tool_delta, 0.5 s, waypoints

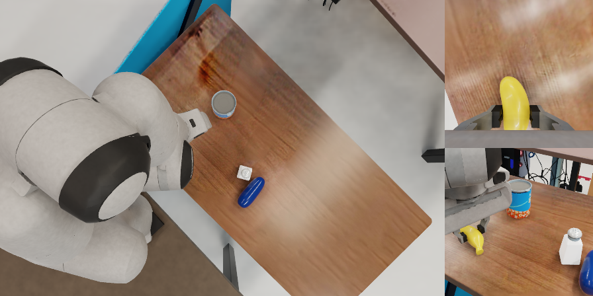R -128 989 81, 0 100 0, 90 0 43, 34. Camera 1015, 0 100 5, 100 0 0

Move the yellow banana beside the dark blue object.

R499499461500500500495
